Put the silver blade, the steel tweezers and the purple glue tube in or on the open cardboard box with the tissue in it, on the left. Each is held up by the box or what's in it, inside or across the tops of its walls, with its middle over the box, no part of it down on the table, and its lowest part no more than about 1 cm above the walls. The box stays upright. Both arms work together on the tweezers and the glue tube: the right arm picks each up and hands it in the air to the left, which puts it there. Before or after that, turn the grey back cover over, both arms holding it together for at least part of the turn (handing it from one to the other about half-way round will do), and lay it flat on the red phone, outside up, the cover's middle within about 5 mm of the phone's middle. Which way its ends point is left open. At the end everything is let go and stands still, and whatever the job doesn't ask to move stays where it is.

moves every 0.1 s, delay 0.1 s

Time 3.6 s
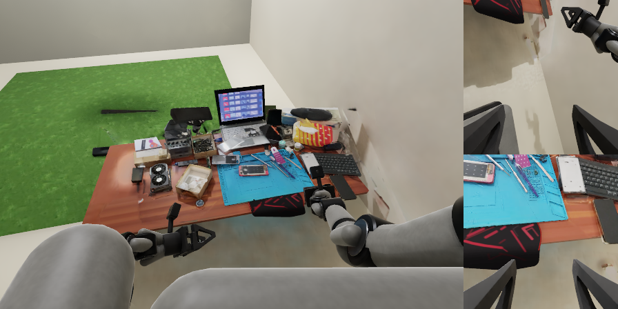C546 R583690384509568573598482504052e562595290 L487669326583543535550414486063e451609236

R501526498 L516525476495504487500
R502527495 L515525478495504488500
R502528495 L514526478495503489495
R502527498 L515524478496503487495
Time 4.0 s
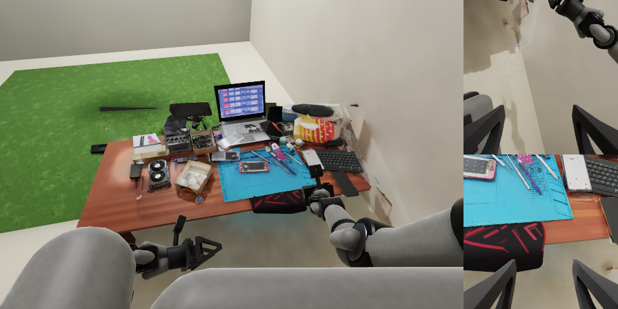C546 R581687387508567574598482506052e561595291 L492668319591530529534407491061e450606235

R501523500 L513523479496503488500
R501523500 L512525479495504489500
R501521500 L511521482496503490500
R501520500 L511519485497503491500
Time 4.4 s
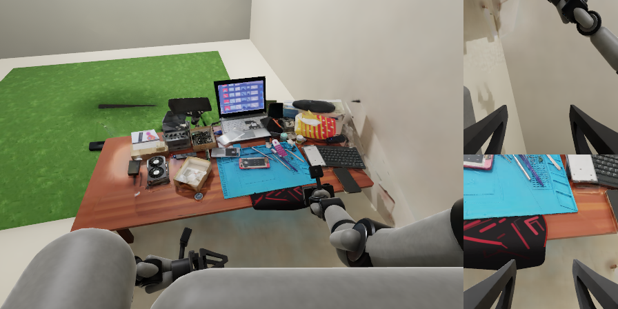C546 R579694385508567573598482506052e560601289 L496675308596516524518402495057e447612232

R500515500 L506513491498502494500
R500515500 L505512491498502495500
R500515500 L504510494499501495500
R500515501 L505510493499501495500
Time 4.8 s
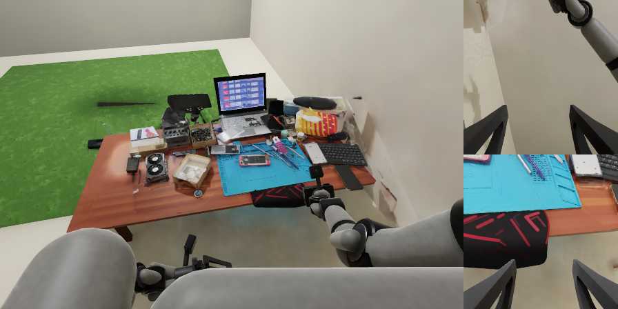C545 R579689378510568573598482503052e556595283 L496668300598508518509400497057e441606230

R500513500 L504509494499501496500
R500511500 L504508494499502497500
R500508501 L503506495499501498500
R500505501 L502506496499501498500
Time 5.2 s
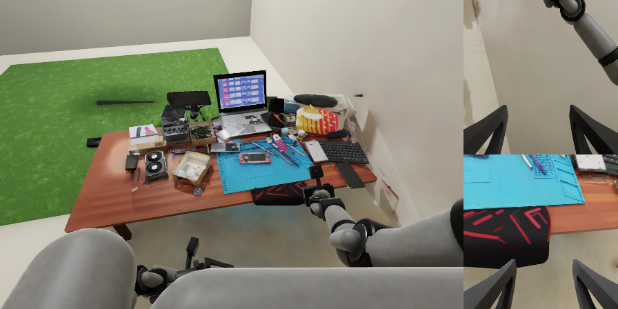C546 R581688382509568573598482504052e560595286 L502667300598503518504400498057e446605230

R500503501 L502506495498501497500
L503505495498501497500
Re500504497 L501503499
R502498502e499505496 L500500502
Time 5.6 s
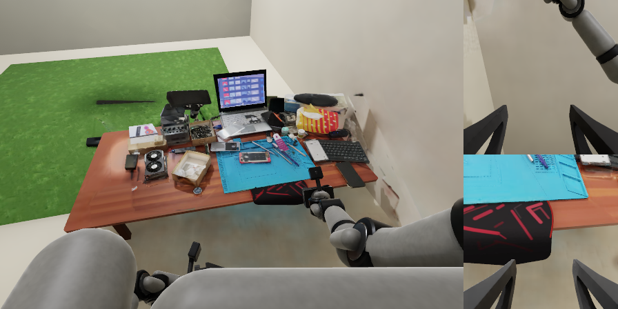C546 R584687385508568572598483505052e564593290 L506665300598500519500400501057e450603233

R501499502 L499500502
R498504497 L499500502
Re499504497
R501498502
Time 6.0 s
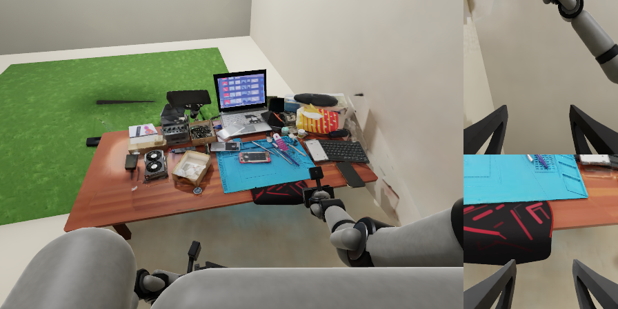C546 R584687385508568573598483505052e564593290 L506665301598500519500400500057e450603234

hold
R499502499
R500501500
R500502499
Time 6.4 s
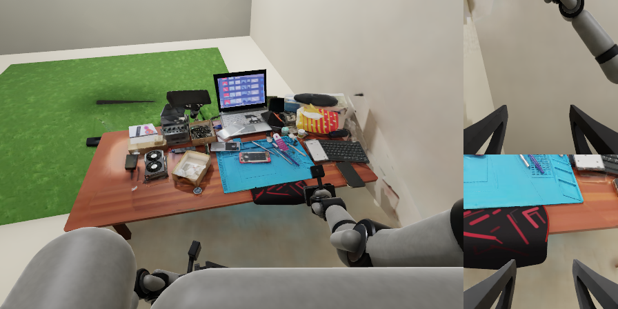C546 R585686385509568573598482505052e564593290 L506665301598500518500400500057e450603234

Re500504497
R501497503e499504497
hold
R500505496
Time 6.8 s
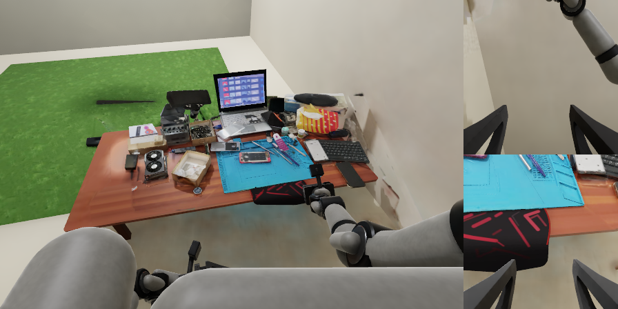C546 R584684387509567574598482505052e564593289 L506665301598500518500400500057e450603234

R500506495
R501503498
hold
hold
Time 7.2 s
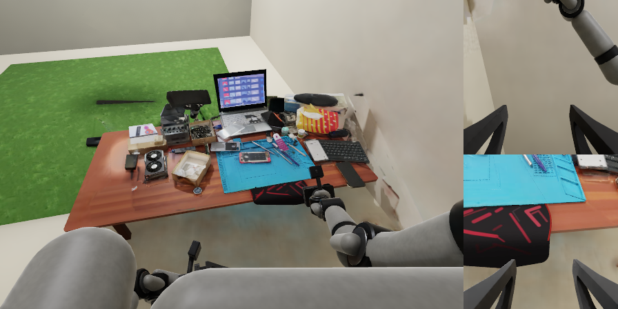C546 R584686385508568573598482505052e564594289 L506665301598500518500400500057e450603234

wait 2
R503501500500501499500e501501501
R511503495499503498500e502503497
R522505489497504498500e505509489
R534505483496506496500e509513483
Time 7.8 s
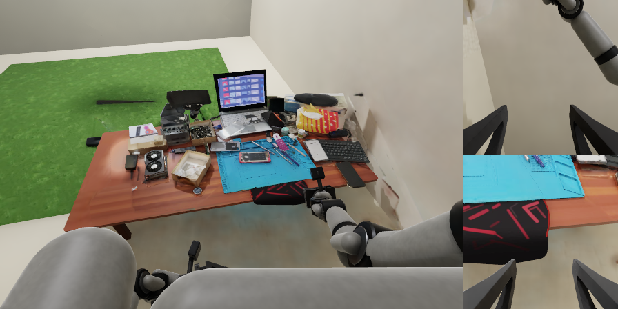C546 R586687384510569572598482503052e565594288 L506665301598500518500400500057e450603234

R542511472493507496500e512515478
R542513464491508497500e513517473
R539510462491507497500e514517469
R532507460491506498500e514517465
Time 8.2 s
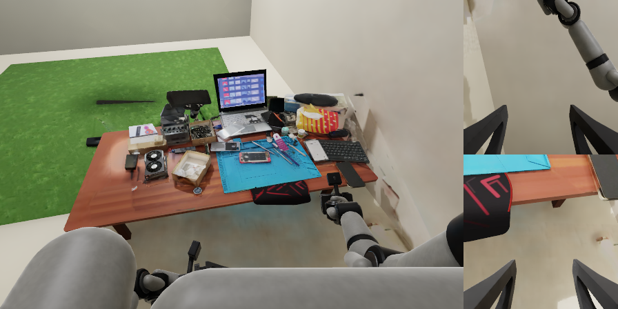C546 R602689375519574564598478496052e569599279 L506665301598500518500400500057e450603234

R524507456490505499500e515515462
R513507453489503500500e515514459
R502506451489501502500e515511458
R491504450488499504500e515509457
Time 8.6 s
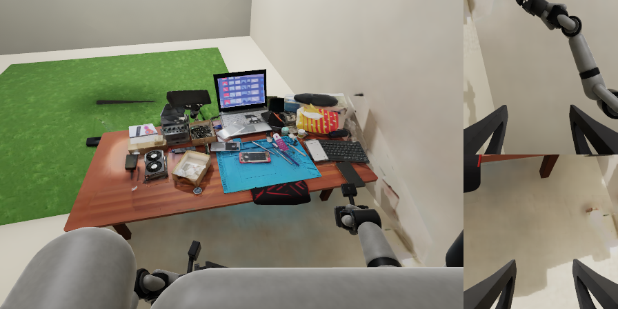C546 R609690359522582552597479493052e575605265 L506665301598500518500400500057e450603234

R481504448487497504500e514506458
R471503447487496506500e513503460
R465502446487495507500e512501462
R465500446487494506500e511499465
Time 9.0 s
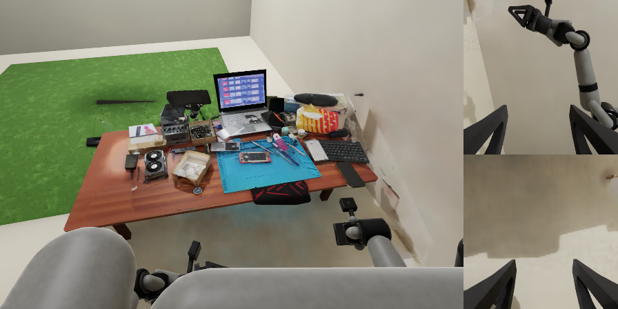C546 R600689339512592538599487500052e581606249 L506665301598500518500400500057e450603234

R464498450487493506500e509498470
R466497455489493506500e508497475
R471497462491494505500e507497479
R478498469493495504500e505498485
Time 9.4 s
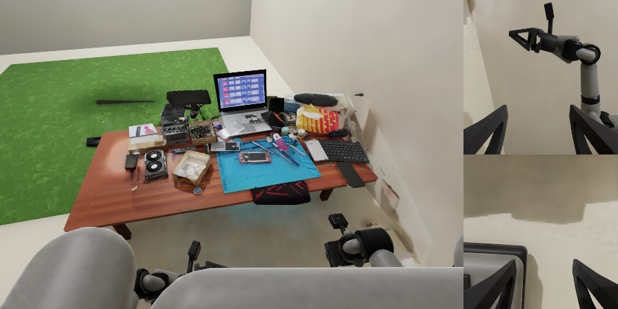C546 R586688321501597523599497511052e584605238 L506665301598500518500400500057e450603234

R487499481495497502500e503499491
R495500492e501500497
R498500499
hold
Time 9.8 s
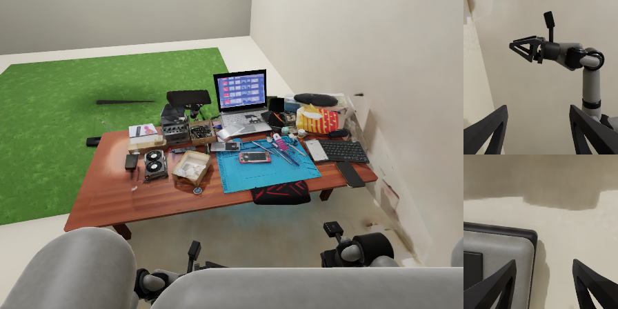C546 R581687314497598517599500514052e585604235 L506665301598500518500400500057e450603234

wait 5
B505499501
B510498502
B515498503
B518497503
B520496503
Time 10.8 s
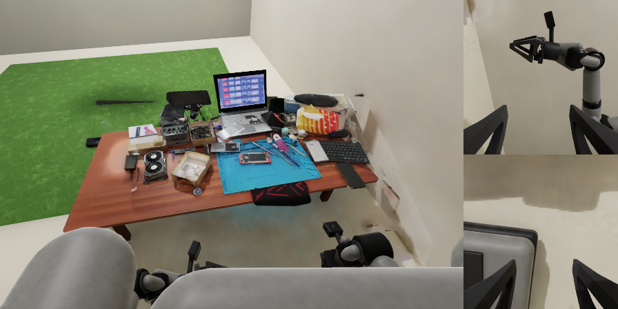C546 R577688314497598517599500514052e581605234 L502666301598500518500400500057e446604234

B520496503
B520496503
B520496504
B519496504
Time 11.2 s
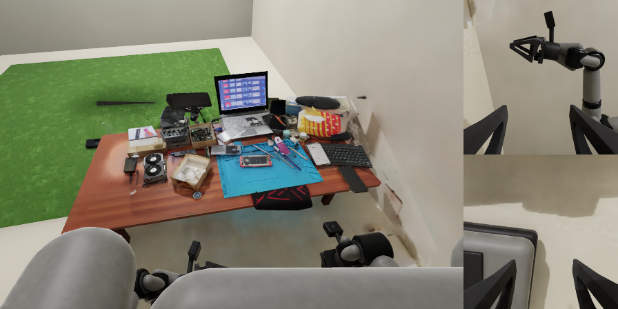C546 R577688312497598517599500515052e582606232 L502667298598500519500400500057e447605230

B519496504
B519496503
B519496503
B520496503
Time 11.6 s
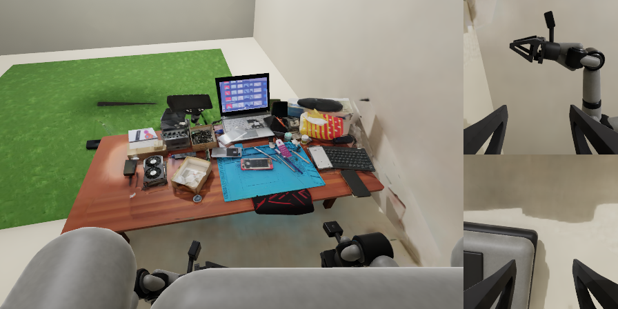C546 R577691312497598517599500515052e582608232 L503669298598500519500400500057e447607231

B520496503
B520496503
B520496504
B519496504
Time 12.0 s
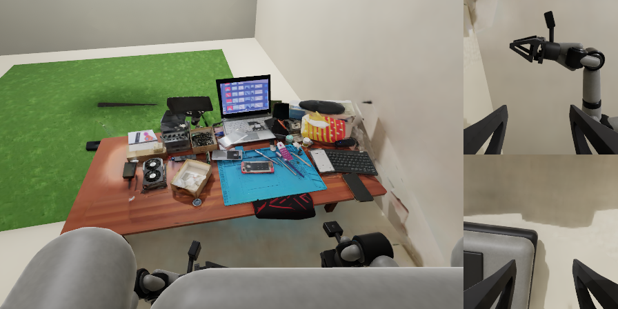C546 R576690311497598517599500514052e580607232 L501668299598500518500400500057e444606231

B519496503
B519496503
B519496503
B520496504
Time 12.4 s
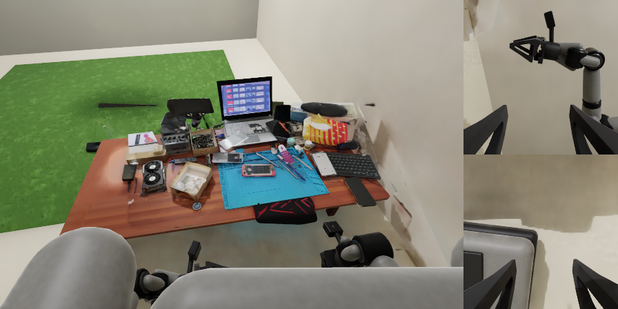C546 R577690313497598517599500515052e582608233 L503668299598500519500400500057e447607232

B520496504
B520496504
B520495503
B519495503
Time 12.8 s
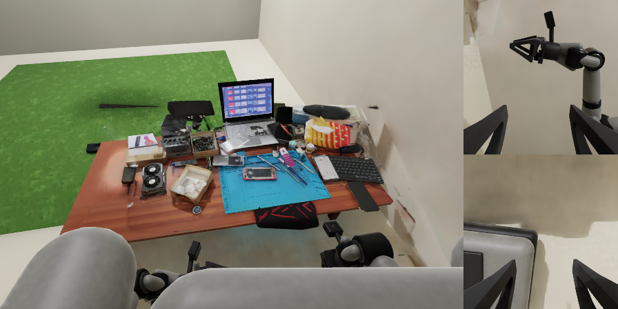C546 R576689311497598517599500514052e580607232 L501667299598500518500400500057e445605232

B519495503
B519496503
B520496503
B520496504
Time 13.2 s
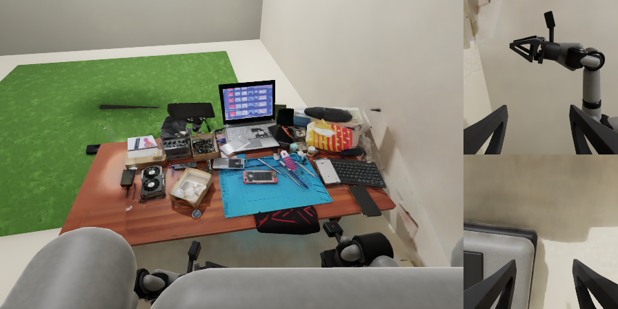C546 R578689312497598517599500514052e583606233 L503667299598500519500400500057e447605232

B520496504
B520496503
B519496503
B519496503
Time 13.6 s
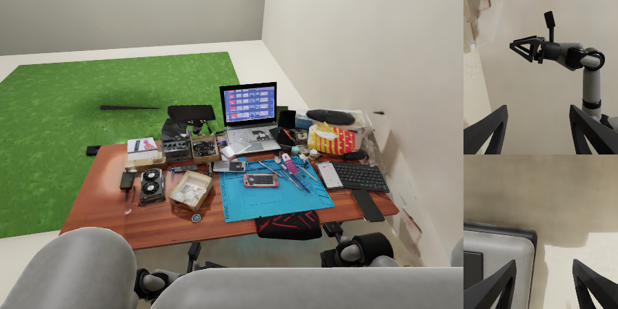C546 R581685314497598517599500515052e586602234 L507663300598500519500400500057e451601233

B519496504
B519496504
B520496504
B520496503
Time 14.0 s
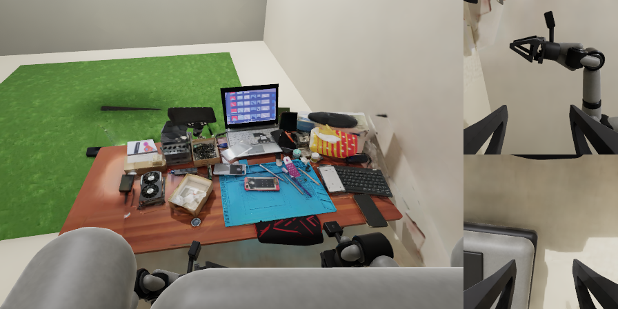C546 R579688315497598517599500515052e584606236 L504666302598500519500400500057e448604234

B520496503
B520496503
B519496503
B519496504
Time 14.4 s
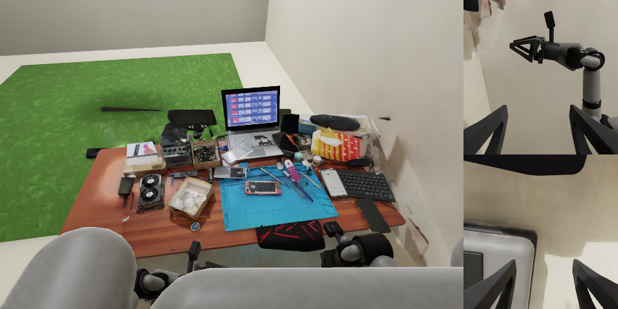C545 R578687316497598517599500515052e583605236 L504666303598500519500400500057e448604235

B519495504
B519495504
B520495503
B520496503
